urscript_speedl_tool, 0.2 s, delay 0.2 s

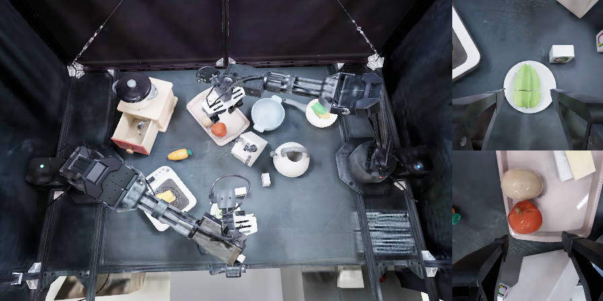R -18 878 439, -13 99 -6, 79 14 60, 61. L -5 881 112, -9 86 50, 99 2 15, 53. Camera 974, 0 94 34, 100 0 0

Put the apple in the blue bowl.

speedl(in_tool([-0.005, 0.003, 0.038, 0.00, -0.06, 0.08]), a=5) # right
rq_move(6) # right
speedl(in_tool([0.000, 0.000, 0.000, 0.00, 0.00, 0.00]), a=5) # left
rq_move(33) # left
